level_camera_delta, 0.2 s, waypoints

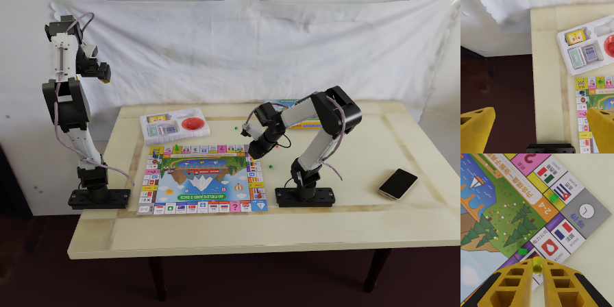R 93 875 1122, -39 86 33, 64 -1 77, 8. L -485 594 1180, 1 87 48, 100 0 -1, 94. Camera 923, 0 61 79, 100 0 0

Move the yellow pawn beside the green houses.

R503512494499497499494 L500500500500500500500
